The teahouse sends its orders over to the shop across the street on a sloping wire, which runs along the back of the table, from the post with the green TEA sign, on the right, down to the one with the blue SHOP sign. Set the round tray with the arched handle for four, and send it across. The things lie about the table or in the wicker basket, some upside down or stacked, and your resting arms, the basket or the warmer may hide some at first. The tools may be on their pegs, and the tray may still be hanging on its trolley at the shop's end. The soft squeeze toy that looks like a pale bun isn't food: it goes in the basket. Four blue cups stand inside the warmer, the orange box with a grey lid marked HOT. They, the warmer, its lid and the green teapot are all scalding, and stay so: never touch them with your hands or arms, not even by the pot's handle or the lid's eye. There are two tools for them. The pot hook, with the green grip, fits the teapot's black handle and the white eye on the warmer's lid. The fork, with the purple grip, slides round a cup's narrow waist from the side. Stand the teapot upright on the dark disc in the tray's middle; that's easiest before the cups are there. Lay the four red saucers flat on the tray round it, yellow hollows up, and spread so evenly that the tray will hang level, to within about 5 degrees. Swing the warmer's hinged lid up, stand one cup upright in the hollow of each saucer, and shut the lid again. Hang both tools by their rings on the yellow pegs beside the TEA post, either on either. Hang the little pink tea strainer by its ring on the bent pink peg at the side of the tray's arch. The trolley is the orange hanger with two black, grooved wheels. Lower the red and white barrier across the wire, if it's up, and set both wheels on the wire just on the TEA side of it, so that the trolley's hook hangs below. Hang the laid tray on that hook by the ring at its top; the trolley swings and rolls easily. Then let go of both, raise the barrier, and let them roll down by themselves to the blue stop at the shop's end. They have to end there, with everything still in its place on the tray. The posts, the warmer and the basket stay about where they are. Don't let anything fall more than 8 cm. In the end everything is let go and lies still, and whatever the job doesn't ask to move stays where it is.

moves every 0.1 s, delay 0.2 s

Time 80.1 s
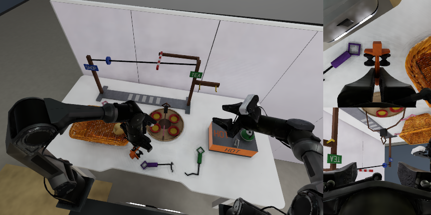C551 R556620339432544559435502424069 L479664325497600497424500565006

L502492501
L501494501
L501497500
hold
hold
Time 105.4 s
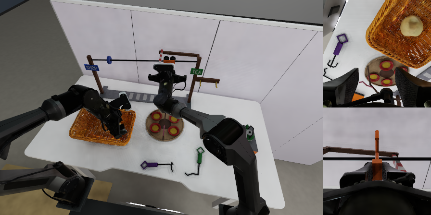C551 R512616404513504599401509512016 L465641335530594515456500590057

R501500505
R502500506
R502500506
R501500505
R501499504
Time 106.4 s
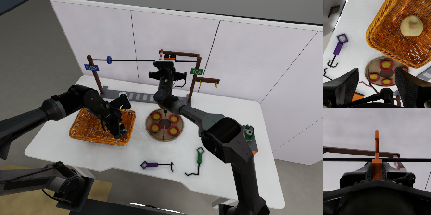C551 R512616407513505599401509512016 L465641335530594515456500590057

R500502500
R500504499
R500507499
R501508499
R501509499
R501507499
R501505499
R501504499
R501504499
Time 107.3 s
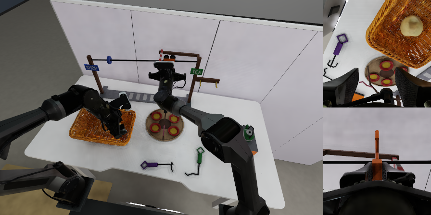C551 R512617407512505599401509512016 L465641335530594515456500590057

R501504499
R501503499
R501502500
hold
hold
hold
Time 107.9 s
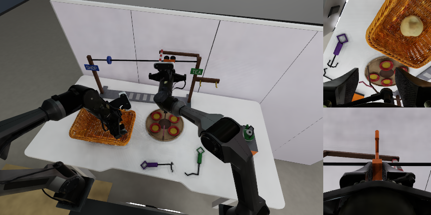C551 R512619407513505599401509512016 L465641335530594515456500590057

hold
R500500499
R500500498
R500500497
R500500496
R499500495
R498500493
R497500492
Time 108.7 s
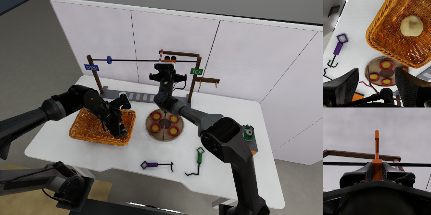C551 R513618406514504599401510513016 L465641335530594515456500590057

R495500492
R495500491499500501490
R494500490
R494500489
R494501488
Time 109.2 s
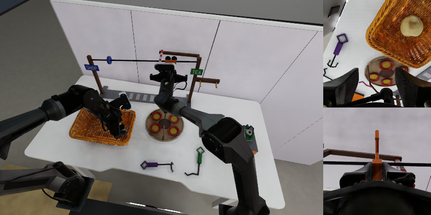C551 R514618405514504599402511514016 L465641335530594515456500590057

R494500489
R493500490
R493500492
R493501492
R493500493
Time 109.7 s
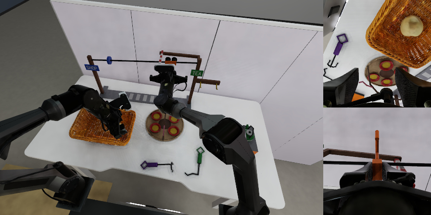C551 R514618404515503599402511514016 L465641335530594515456500590057

R494500493
R493500493
R494500493
R494500493
R494500494
R494500495
R495500496
R495500497
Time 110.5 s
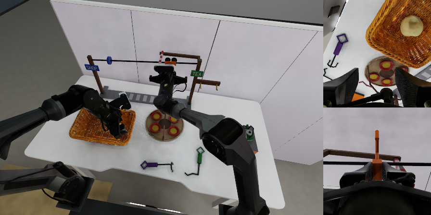C551 R513618403515504599402510514016 L465641335530594515456500590057

R496500498
R496500498
R497500499
R497500499
R497500499500500500515
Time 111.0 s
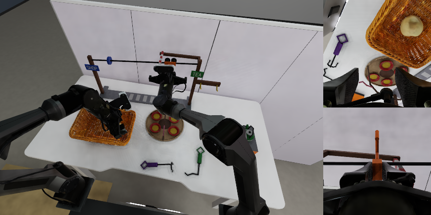C551 R513618402515504599401510514016 L465641335530594515456500590057

R497500499500500500515
R497500500500500500512
R504500503
R509499505
R508499505
R506499504
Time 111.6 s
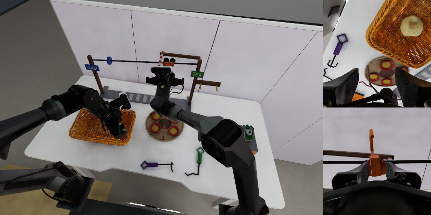C551 R510619401513505599401509513030 L465641335530594515456500590057

R504499503
hold
R499501496
R497501490
R498503480498498500500
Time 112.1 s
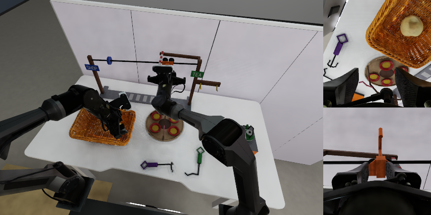C551 R511618401514505599401509514030 L465641335530594515456500590057

R498504471497495502500
R500506464495491504500
R502509462492488506500
R505515465489485508500
R506520468486484510500
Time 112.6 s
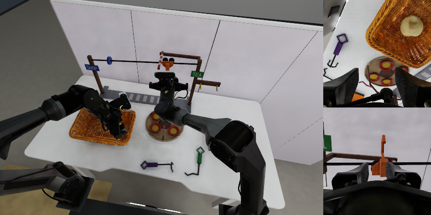C551 R514622391509511599401509508030 L465641335530594515456500590057

R508523469484484511500
R513524470482485512500
R514525468481486512505
R513526467480487511505
R513528466479488510500
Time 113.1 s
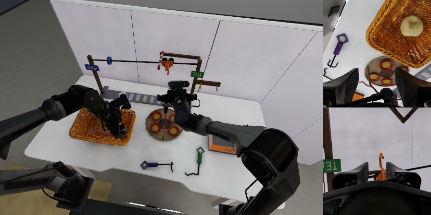C551 R519630378486533593401493488032 L465641335530594515456500590057

R514528465478490510500
R508520475484493507500
R509520474484495506500
R513522471482495505500
R509518475485496504500
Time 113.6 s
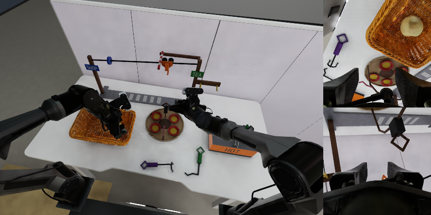C551 R525639367471552580405477481034 L465641335530594515456500590057

R511520474483497504500
R513522470480498503500
R509517475484498502500
R512520473482500501505
R514523470479500500505
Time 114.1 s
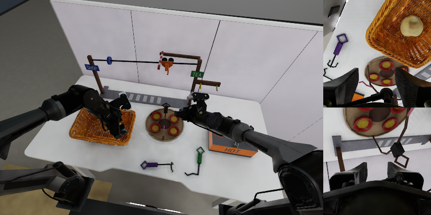C551 R530647357465569564407468484035 L465641335530594515456500590057

R517526465475501500500
R518527463474502498500
R518525464474503497500
R518523466474503496500
R518523467475504494500
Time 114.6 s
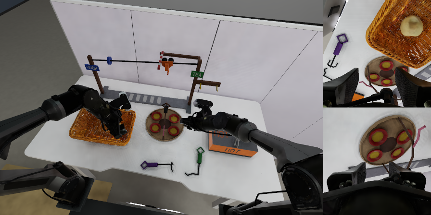C551 R537656344468587539406467498039 L465641335530594515456500590057

R517525467474504493500
R517526467474505492505
R517524468475505491505
R512517477482504493500
R511515479484504493500
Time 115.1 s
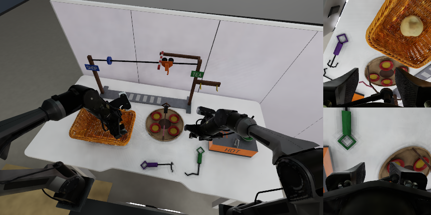C551 R543664334478597513403477510043 L465641335530594515456500590057

R511514480485504493500
R511514479485504493500
R508510483488503494500
R506508485490502495500
R506508487490502495500
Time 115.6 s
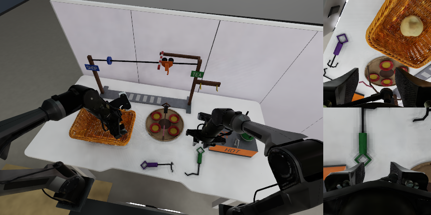C551 R548669328487599497403488519043 L465641335530594515456500590057

R506508487490502495500
R505508487491501495500
R505507487492501496500
R504506487492501496500
R504506487491501496500
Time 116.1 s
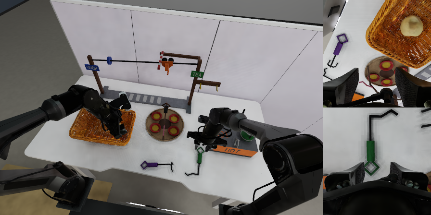C551 R550671325492599489402494521043 L465641335530594515456500590057

R503505489493501496500
R502504491495500497500
R501502493496500498500
R500502494497500499500
R500502494497500499500
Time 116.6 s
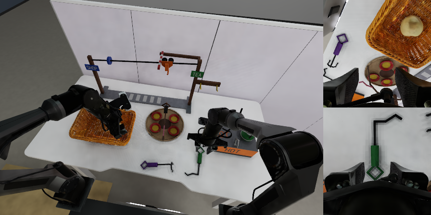C551 R551672324494599485403498522043 L465641335530594515456500590057

R500502494497500499500
R500502494497500499500
R500501496
R501501497
R501500499
R500500499
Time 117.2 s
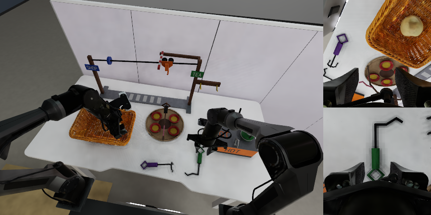C551 R551672322495598482403499523043 L465641335530594515456500590057

hold
R500506499
R500512498
R500525497
R500534497
R499534498
R498530499502499501500
R497520500
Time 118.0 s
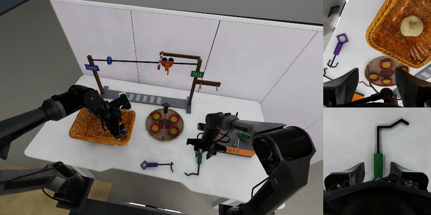C551 R552682320497598480403501523043 L465641335530594515456500590057

R497512500
R497506501
R498503501
R498502501
R498501501
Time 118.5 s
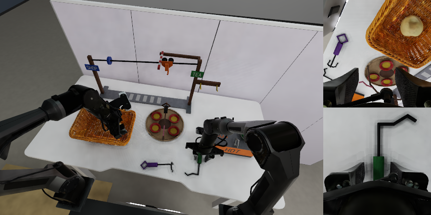C551 R552687320497598481402501522043 L465641335530594515456500590057

R498501501501500501460
R498502501501500501460
R498502501501500501473
R499501500501500501484
R499496499500500500484
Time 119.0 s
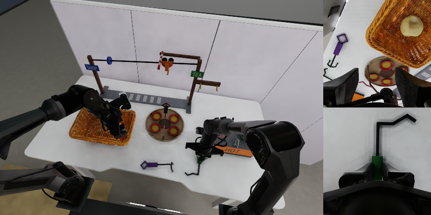C551 R551687320496598481402500521017 L465641335530594515456500590057

R499491499500500500484
R501479499503501500490
R503468499506501500490
R507459498511501500490
R511455497514501500490
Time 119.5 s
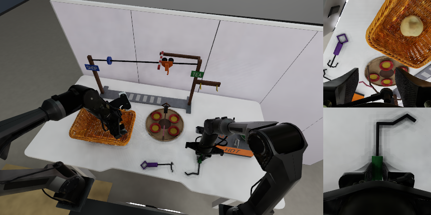C551 R551681320495599486402498522017 L465641335530594515456500590057

R515455497519501499490
R517457497522501499490
R517460498524501500490
R516461500525501500490
R515462503526502501490
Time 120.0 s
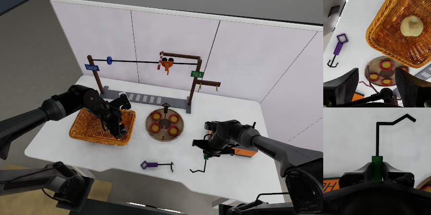C551 R556664317494599512402492521017 L465641335530594515456500590057

R515462503526502501490
R515463503526502501490
R515463503527503501490
R515463503527503501490
R515463503527503501490
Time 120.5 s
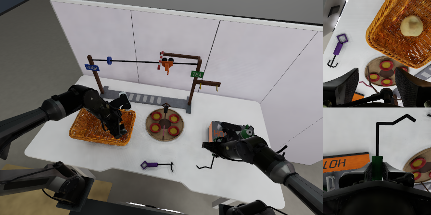C551 R561651317493589545403483517017 L465641335530594515456500590057

R514463503527503501490
R514462503527503501490
R517465503526504500490
R521467504526505498490
R528473506523508494490
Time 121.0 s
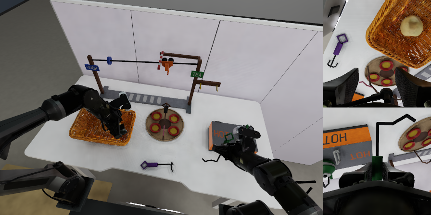C551 R566640316493571570404476514017 L465641335530594515456500590057

R534477508522509490490
R540483510517511486490
R544486511515513485490
R533487509511509487490
R533489509508508487490
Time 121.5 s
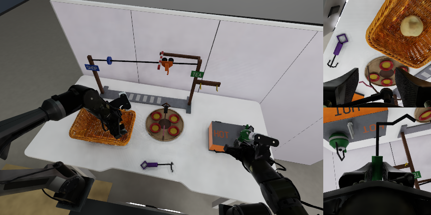C551 R582635319514550586404485525017 L465641335530594515456500590057

R537491510505509486490
R535492509504508487490
R536492509503506487490
R538492510502506487490
R536492509501505488490
